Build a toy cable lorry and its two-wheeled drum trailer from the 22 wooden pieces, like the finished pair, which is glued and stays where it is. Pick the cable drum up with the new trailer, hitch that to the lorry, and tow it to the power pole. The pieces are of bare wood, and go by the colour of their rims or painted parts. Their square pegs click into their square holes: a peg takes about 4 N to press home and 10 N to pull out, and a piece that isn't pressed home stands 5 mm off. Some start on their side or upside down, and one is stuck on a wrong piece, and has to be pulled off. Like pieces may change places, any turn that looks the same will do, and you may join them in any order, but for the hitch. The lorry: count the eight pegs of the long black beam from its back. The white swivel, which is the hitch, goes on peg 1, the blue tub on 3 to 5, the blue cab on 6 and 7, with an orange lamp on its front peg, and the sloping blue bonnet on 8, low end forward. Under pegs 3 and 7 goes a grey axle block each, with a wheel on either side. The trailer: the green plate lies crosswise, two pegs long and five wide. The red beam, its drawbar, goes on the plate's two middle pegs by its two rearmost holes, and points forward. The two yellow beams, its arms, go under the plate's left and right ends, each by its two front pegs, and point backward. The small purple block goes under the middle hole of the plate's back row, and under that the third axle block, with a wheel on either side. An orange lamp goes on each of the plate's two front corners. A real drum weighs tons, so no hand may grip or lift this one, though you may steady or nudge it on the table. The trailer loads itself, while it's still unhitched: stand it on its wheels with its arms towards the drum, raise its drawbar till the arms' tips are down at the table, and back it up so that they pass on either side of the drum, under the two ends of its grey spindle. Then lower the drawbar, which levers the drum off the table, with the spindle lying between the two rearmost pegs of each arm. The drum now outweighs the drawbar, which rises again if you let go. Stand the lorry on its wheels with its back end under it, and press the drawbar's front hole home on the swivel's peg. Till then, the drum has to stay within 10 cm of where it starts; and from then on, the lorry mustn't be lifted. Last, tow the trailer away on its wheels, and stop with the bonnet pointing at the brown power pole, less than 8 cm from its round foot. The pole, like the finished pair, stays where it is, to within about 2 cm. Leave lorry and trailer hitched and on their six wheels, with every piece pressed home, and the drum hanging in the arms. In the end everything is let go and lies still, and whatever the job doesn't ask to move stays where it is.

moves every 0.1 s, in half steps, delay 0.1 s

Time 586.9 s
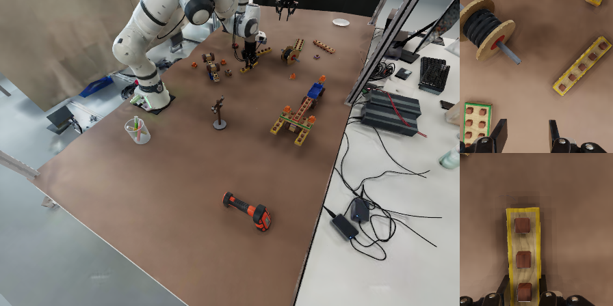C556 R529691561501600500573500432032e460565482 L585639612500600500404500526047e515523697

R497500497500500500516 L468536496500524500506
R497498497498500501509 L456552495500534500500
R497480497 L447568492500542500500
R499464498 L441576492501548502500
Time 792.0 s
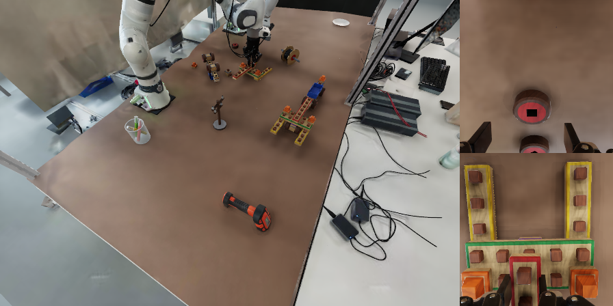C556 R530676541498600498573500432031e442546495 L531677619464591520450500413075e530526680

R516512507
R516512507
R514512507
R511510507
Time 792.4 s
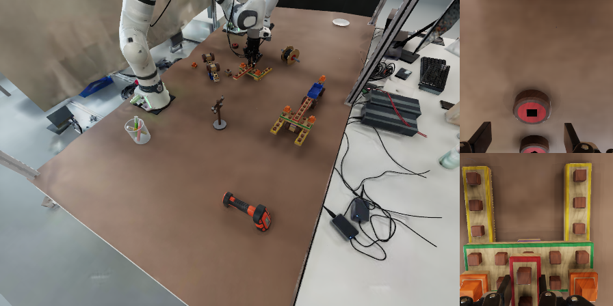C556 R530677542498600498573500432031e442547496 L531677619465591520450500413075e530526680

R505506503
hold
R500500497
R499498496
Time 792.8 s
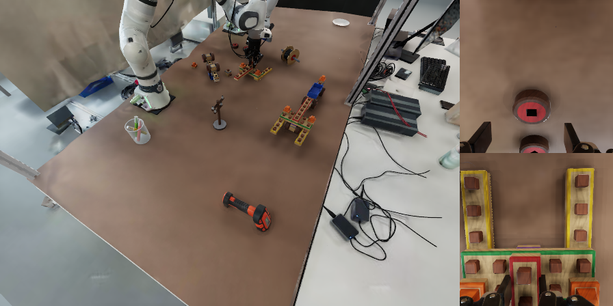C556 R532678543498600498574500433031e444548497 L531677619465591520450500413075e530526680

R499498496
R499498496
R497498497
hold
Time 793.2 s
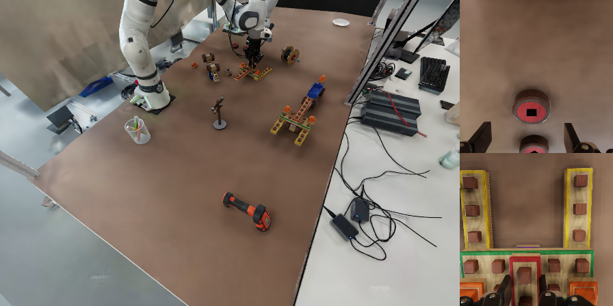C556 R532678543498600498574500433031e444548497 L531677619465591520450500413075e530526680

hold
hold
hold
hold
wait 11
